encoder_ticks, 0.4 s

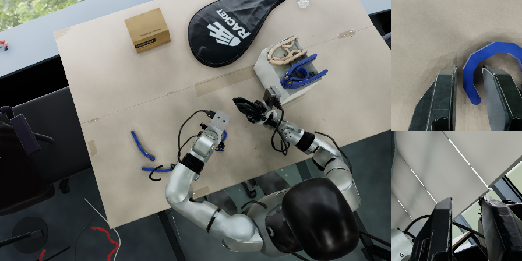R joints -34 -29 35 3 90 -10 34, 332 -3 192, 49 68 55, 80 -10 -60, 18. L joints -71 51 -59 -3 -79 69 5, 301 63 12, 25 -34 -91, -79 -61 1, 17. Camera 172 190 942, 17 -7 -98, -36 -93 0
1656,1721,2450,2081,3069,1935,2430,18,1242,2631,1382,2009,1154,2828,2105,17

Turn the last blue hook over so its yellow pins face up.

1656,1722,2447,2081,3068,1937,2430,18,1243,2632,1382,2017,1163,2821,2098,15
